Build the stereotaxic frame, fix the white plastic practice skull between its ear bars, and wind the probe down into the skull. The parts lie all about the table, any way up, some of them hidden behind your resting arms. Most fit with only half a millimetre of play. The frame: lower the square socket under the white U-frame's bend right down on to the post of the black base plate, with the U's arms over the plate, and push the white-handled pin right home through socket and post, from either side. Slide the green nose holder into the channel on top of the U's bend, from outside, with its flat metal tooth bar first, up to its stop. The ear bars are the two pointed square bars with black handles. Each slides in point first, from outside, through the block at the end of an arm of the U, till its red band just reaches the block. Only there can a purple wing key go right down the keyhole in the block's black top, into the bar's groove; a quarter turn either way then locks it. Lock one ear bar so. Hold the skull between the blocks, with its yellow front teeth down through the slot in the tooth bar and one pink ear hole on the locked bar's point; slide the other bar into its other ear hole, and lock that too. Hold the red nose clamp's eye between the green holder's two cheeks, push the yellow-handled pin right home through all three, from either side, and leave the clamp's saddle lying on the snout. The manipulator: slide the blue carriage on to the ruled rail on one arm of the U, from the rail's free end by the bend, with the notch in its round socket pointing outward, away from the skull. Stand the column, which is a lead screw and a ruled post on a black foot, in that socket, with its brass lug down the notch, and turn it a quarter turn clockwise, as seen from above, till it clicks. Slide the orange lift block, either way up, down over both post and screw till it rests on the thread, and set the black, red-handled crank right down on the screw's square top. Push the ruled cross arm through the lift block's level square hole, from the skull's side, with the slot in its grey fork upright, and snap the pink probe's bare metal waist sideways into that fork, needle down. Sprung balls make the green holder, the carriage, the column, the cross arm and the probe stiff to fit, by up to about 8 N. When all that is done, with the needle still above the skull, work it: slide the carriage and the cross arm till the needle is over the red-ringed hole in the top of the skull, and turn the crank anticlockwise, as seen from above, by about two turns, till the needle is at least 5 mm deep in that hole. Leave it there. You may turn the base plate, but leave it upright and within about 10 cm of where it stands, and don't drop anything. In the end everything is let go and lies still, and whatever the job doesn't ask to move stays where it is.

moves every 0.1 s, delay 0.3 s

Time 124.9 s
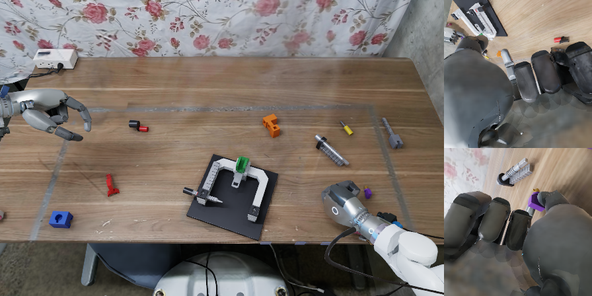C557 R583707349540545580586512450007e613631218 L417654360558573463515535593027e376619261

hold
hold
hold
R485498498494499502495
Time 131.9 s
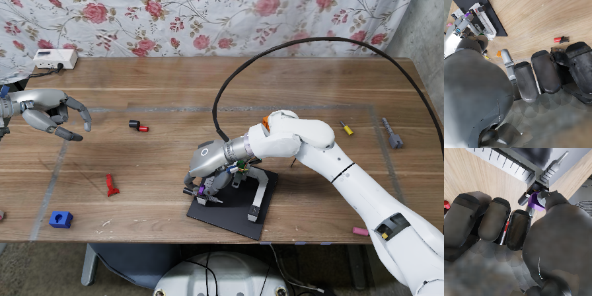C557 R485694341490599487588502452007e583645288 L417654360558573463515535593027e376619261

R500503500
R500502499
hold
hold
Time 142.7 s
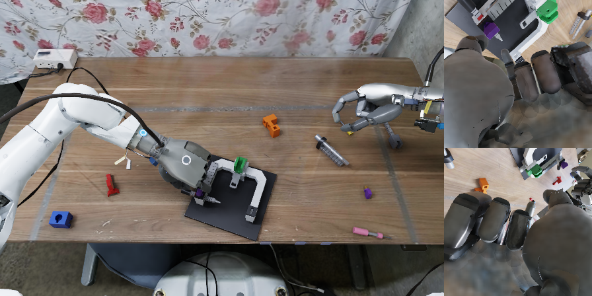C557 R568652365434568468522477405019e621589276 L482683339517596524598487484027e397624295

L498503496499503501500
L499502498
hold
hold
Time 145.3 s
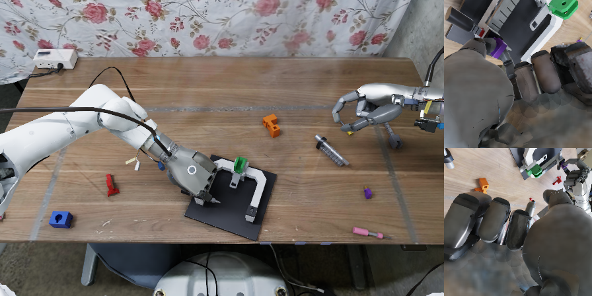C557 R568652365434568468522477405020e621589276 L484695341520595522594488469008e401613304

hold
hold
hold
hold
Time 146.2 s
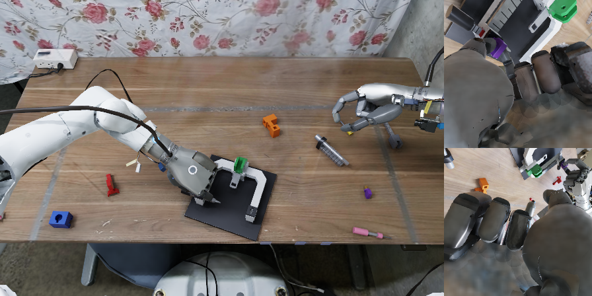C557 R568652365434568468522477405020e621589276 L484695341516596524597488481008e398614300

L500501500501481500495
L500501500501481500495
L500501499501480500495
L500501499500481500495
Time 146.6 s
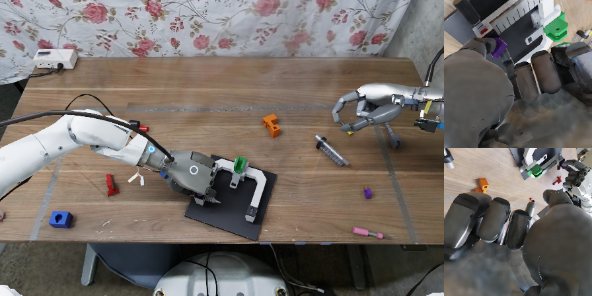C557 R568652365434568468522477405020e621589276 L484695341510596527599487509008e390617290

L500501499500481500495
L500501499500481500495
L500500499500480499495
L500500499500480499495
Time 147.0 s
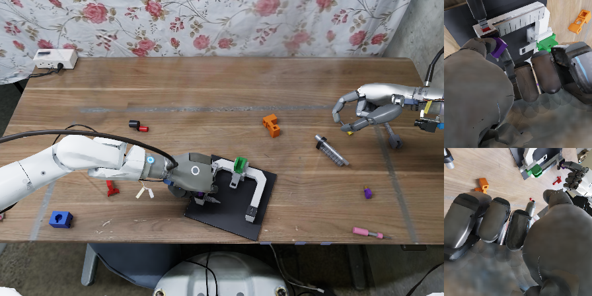C557 R568652365434568468522477405020e621589276 L484695342502596529592487536008e383618280

L501501499500481500495
L501501498500481500495
L501500499500480500495
L501500499500480499495
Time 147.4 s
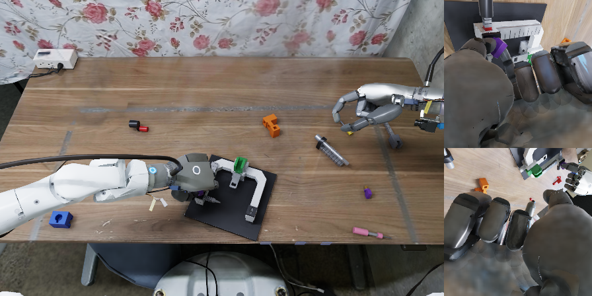C557 R568652365434568468522477405020e621589276 L485695342494596528578487561008e380620273

L501501498500480499495
L501501498500480499495
L501501498499481499495
L501501498499481499495
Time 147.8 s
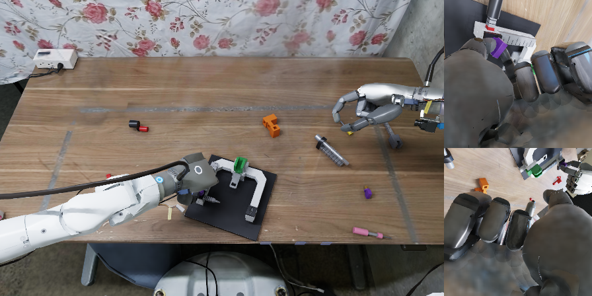C557 R568652365434568468522477405020e621589276 L485695342487596526557486581008e382625269

L501501499499480499495e522535495
L501501498499488499495e515523495
L501501498499496499495
hold
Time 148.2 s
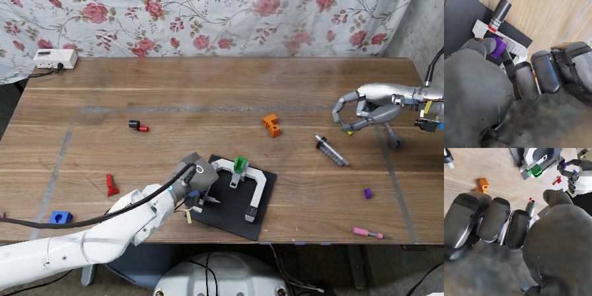C557 R568652365434568468522477405020e621589276 L484695342481596521532486594008e386634268

hold
hold
L501501500500500500518
L500501500500500500518
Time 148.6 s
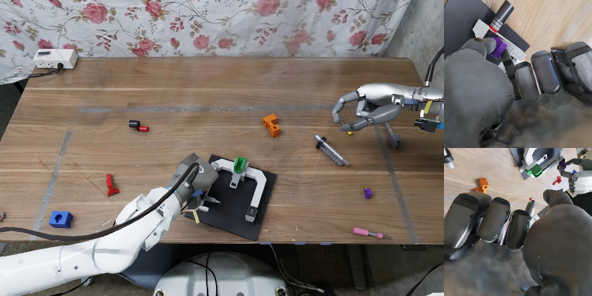C557 R568652365434568468522477405020e621589276 L485695342481596520529486595008e389638267

L500501499499500500512
hold
hold
hold
hold
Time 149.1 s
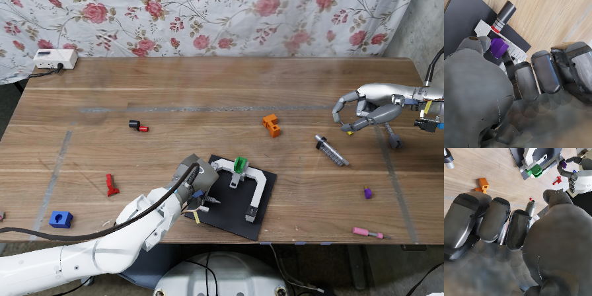C557 R568652365434568468522477405020e621589276 L485696341481596519529487595020e389638267

L501492500
L501485499
L504467498
L505455496501500500500
L505467498
L503487499
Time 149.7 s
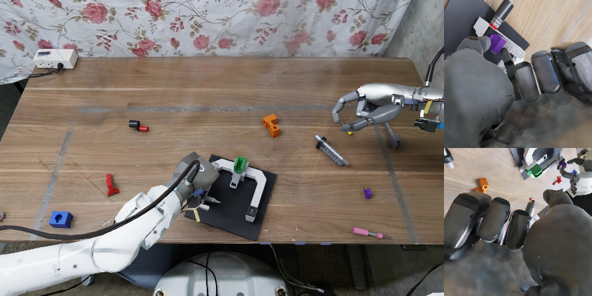C557 R568652365434568468522477405020e621589276 L485690341480596518529488595020e389637269

hold
hold
hold
R495508511500498500509 L488496503497499496500
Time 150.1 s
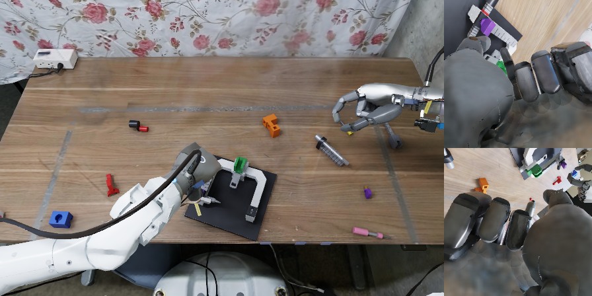C557 R568652365434568468522477405020e620589277 L486682340480596520529486595020e387634270

R490516523500497500509 L476491507493497492500
R488522525500497499505 L469485514494496491500
R484521519500498500500 L471482515496497492500
R476518514500498501500 L471483514496497493500
R469515511501498502500 L471484514495497492500
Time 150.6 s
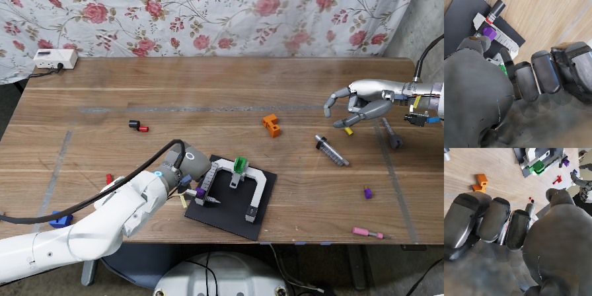C557 R564656372435568466526478406028e616591285 L479681341490599510526493596020e381626267

R480509507 L479488512498498495500
R478508504501500502500 L478489513498497496500
R471507506501501504500 L477490508494498493500e493473486
R462508503501499505500 L469487514495497493500
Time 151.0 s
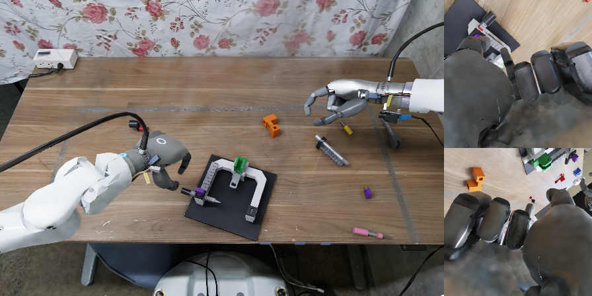C557 R554662376434567465528479406028e611595293 L469675345500600503522497598020e374611261

R475507501 L478490512498497496500
R476503501501501503500 L478488512497497495500
R469500504501503505500 L475486511495497492500
R462500501501502507500 L468485516495496492500
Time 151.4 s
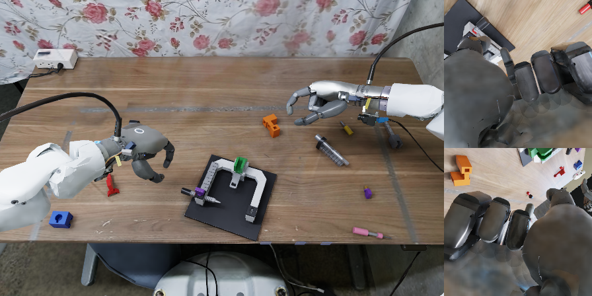C557 R543664378431564467529483406028e609597296 L461673347509599494519504598020e372603256

R474501499501500505500 L477488513497497495500e500509492
R476498501501503505500 L476490512496497495500e501517493
R471491507502507508500 L475489509494497491500
R467489504502506509500e502508497 L469488513494496491500
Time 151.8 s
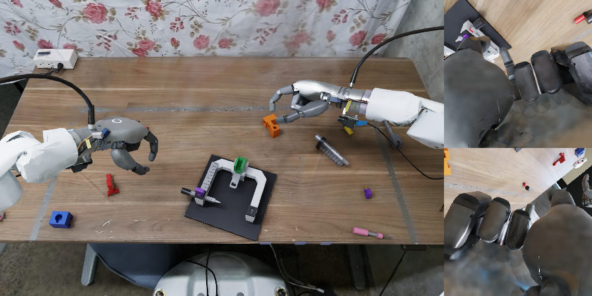C557 R531664380425559471527487405028e608598297 L452668350519597487516510598020e372604251

R474489505501507509500e503508495 L467487513493496491500e504523500
R480485510501510510500 L465487513492496490500e506530503
R485486510501509508500 L471487513493496490500
R492489509500509507500 L470488513493496491500
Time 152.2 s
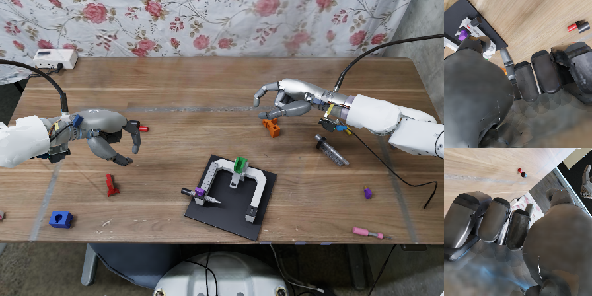C557 R520659383416551481518492402028e608600296 L442665352531592478515518597020e372609250

R499488513500511508500 L468488512492497490500e507520513
R501490511500510507500 L470491511493496491500e509522513
R505493511499510506500 L472489512494496490500
R511494514499512506500 L469487512493496490500
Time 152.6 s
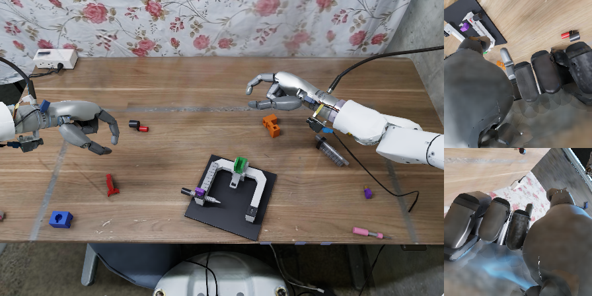C557 R517653389409541495503495400028e609601295 L429659356545584469514527595020e374617253

R511495512499511505500 L471489512493496491500
R516498513498513505500 L484496507496498496500
R524498517498516506500 L496500503
R530503516497516505500
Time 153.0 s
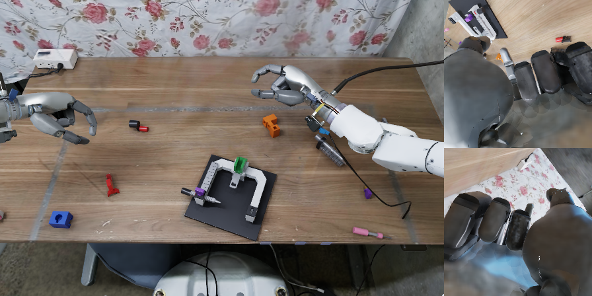C557 R521650394406533509488494401028e610601293 L418654359557574464514534593020e377621259

R531506513497515504500
R523505508498511503500
R523508506498510502500
R529510506497512502500
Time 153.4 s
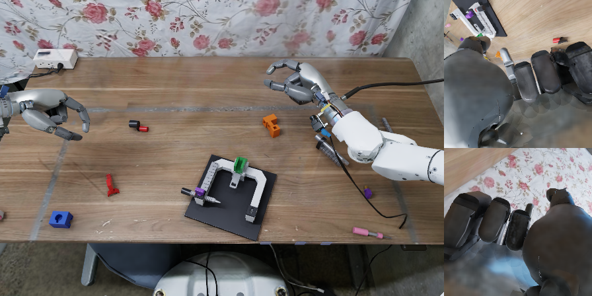C557 R532650402409527530466489407028e612602290 L417654360558573464514535593020e377621261

R530511506497512502500
R528513503497511502500
R530515502496511502500
R535517501496512501500
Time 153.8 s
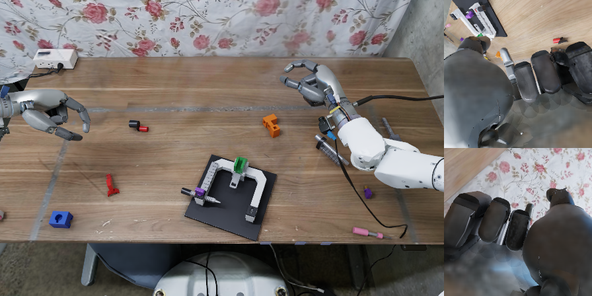C557 R543652405414525544452485414028e614602288 L417654360558573463514535593020e377622261

R533517499496511500500e505505489
R532518496496511500500 Le498495500
R533516496497511501500 Le498495500
R520510497498507501500
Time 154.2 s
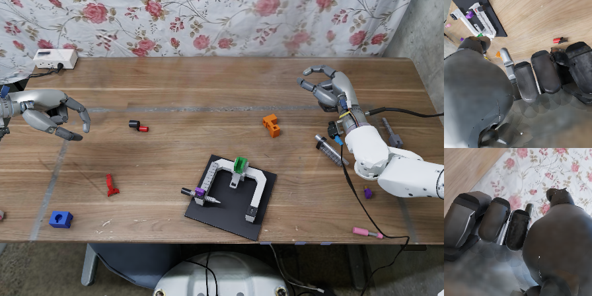C557 R556658406421526556439480423028e615603285 L417654360558573463514535593020e377621261

R521511495497507500500
R527515493497509500500
R533519491496510500500
R520515493497506500500
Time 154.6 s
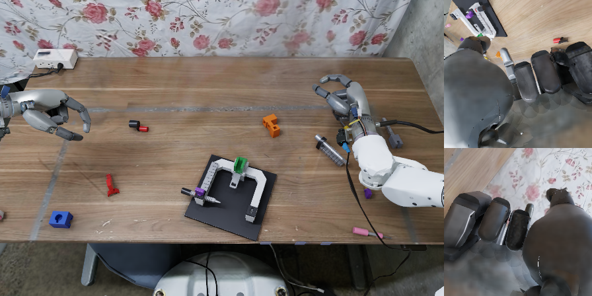C557 R567662405429528565430477433028e617604281 L417654360558573463514535592020e377621261

R520513492497507499500
R526516490496509499500
R532520488495510499500
R520514491497506500500
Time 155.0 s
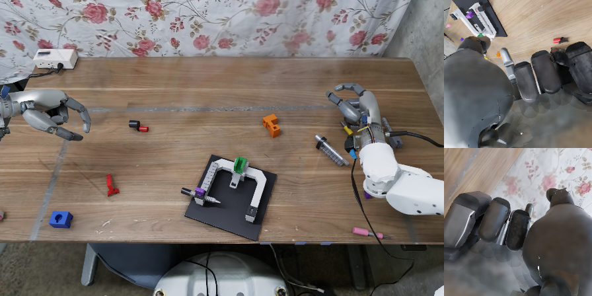C557 R577667403437530572422476442028e618604279 L417654360558573463514535592021e377620261

R519513489497506500500
R525516486497508499500
R530520482496509498500
R518515487496505499500
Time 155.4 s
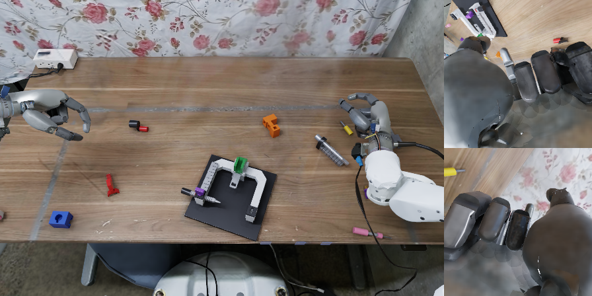C557 R587672400446534577416473452028e619605277 L417654360558573463514535593021e377620261

R518513487496506499500
R523514484497508499500
R528517480496509499500
R519514485497505499500
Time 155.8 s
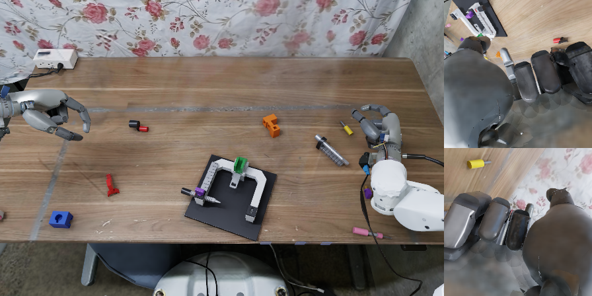C557 R597678394455539580411473463028e620605274 L417654360558573463514535593021e377620261

R517512485497505499500
R522514481496507498500
R527517476495509498500
R517511484497506499500
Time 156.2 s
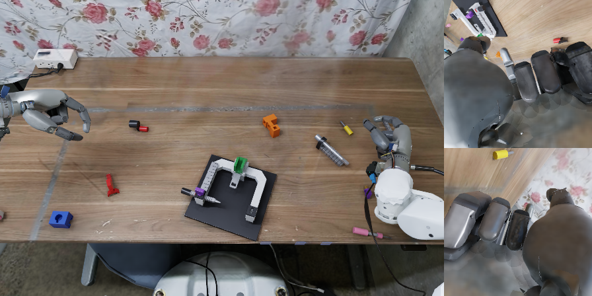C557 R606682389463542583408473472028e621605271 L417654360558573463514535593021e377620261

R516507486498504499500
R508503491499505498500e503514479
R516508485497505499500e502519470
R508502490499506498500e499530464
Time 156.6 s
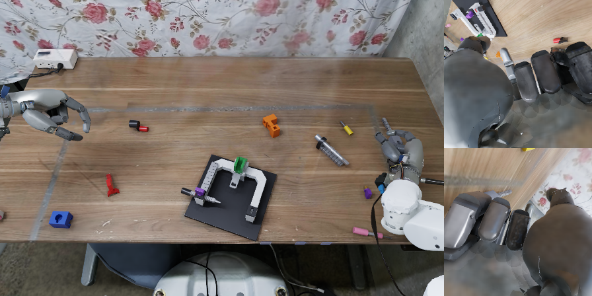C557 R614688381470547583406473481028e622607265 L417654360558573463514535593021e377620261

R518504483499508497500e494544448
R519502482499508498500e493542449
R535504470497512497500e490543439
R550505460496515495500e488542434
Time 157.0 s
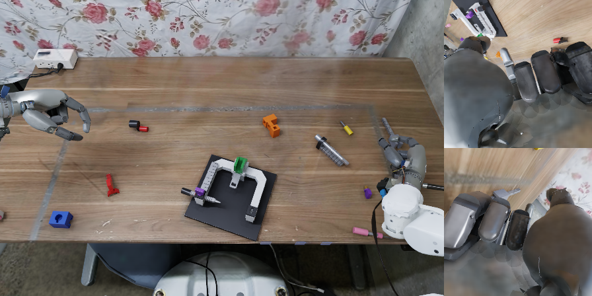C557 R615691379473550582405474484028e622614258 L417654360558573463514535593021e377620261

R560506452495517494500e486538432
R558505457495515495500e487529444
R551504459495513496500e488520454
R536503466496510496500
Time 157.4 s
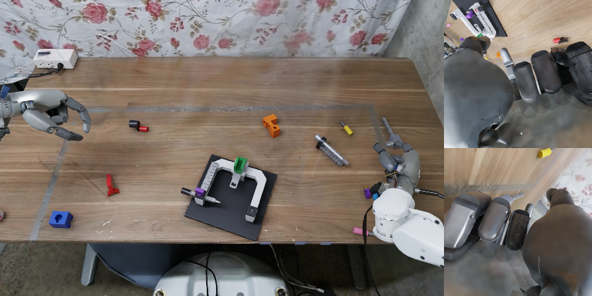C557 R617695373480553582403476492028e619625246 L417654360558573463514535593021e377620261

R524504471497508497500
R515505481498506499500e486517480
R514505479497506499500e486516480
R516504474496506498500
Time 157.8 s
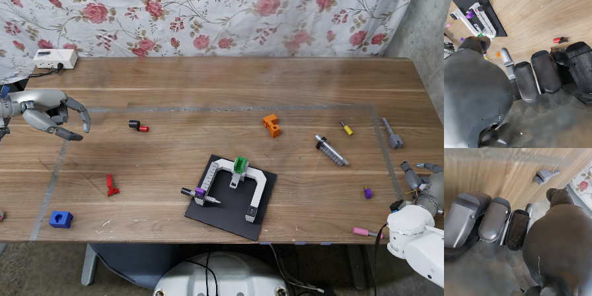C557 R633697359495559581402482508028e615633231 L417654360558573463514535593021e377620261

R519506468496507497500
R513504478497505497500e482515482
R512505477497505498500e483514483
R514503473497507498500
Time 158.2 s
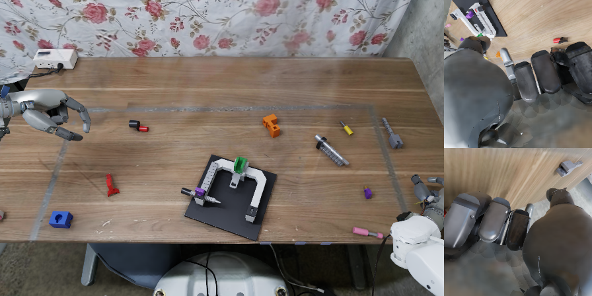C557 R639699349504563578403485517028e610638223 L417654360558573463514535593021e377620261

R517505467496508497500
R511504478497505498500
R509502476496505498500
R510500469496506497500e478510481
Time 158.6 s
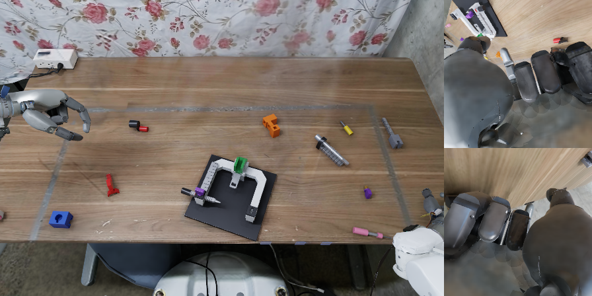C557 R645702339513566574404490526028e603643216 L417654360558573463514535593021e377620261

R509503465496507498500
R506502475497505498500
R506499480497504498500
R506501480497504498500e481508490
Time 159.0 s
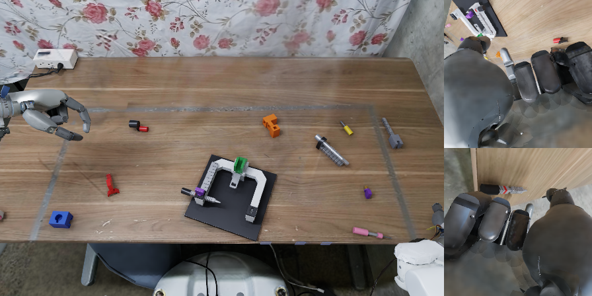C557 R648703328521570569406494534028e597646210 L417654360558573463514535593021e377620261

R506500481498503498500e479508490
R504502485498503500500
R504500488498503499500
R504500490
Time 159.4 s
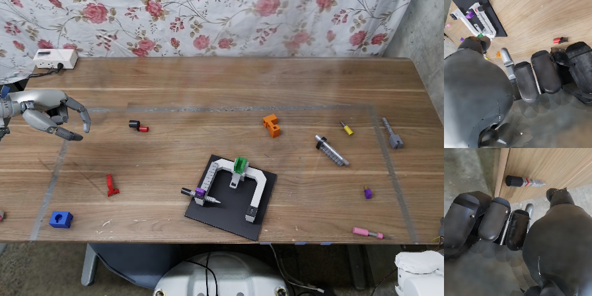C557 R650703320526571565408498538028e591648207 L417654360558573463514535593021e377620261

R502501491e481508496
R503500490499502499500e477510496
R502502491
R503498494499502499500
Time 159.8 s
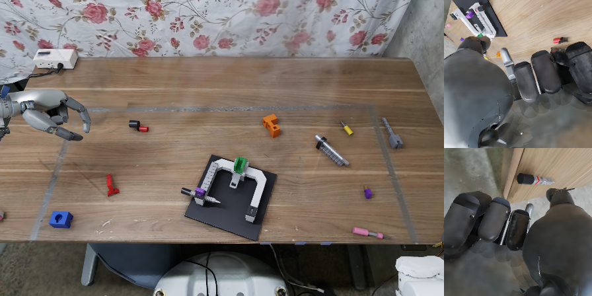C557 R652703317529572563408501540028e587650205 L417654360558573463514535593021e377620261

R503499495e485506500
R501500497e485506500
hold
R501498500
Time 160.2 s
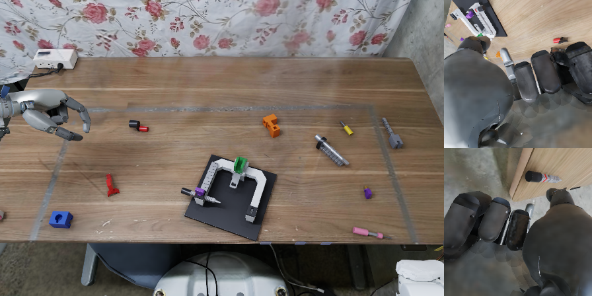C557 R652703314531573561410503543028e582652204 L417654360558573463514535593021e377620261

hold
hold
hold
hold
